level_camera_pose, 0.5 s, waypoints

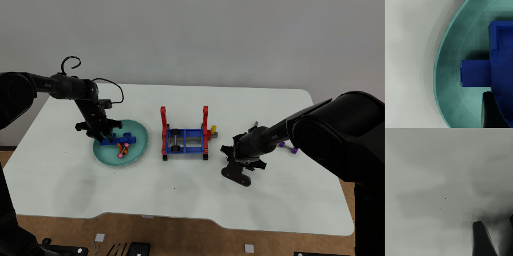R 172 641 313, 18 94 30, -88 2 47, 40. L -305 608 383, 1 99 -11, 100 0 7, 27. Camera 658, 0 82 58, 100 0 0
R543660328518594530412502547040 L424652346501599489600500507027

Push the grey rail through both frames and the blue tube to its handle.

R543660330517593532412500547041 L424652346501599489600500507000
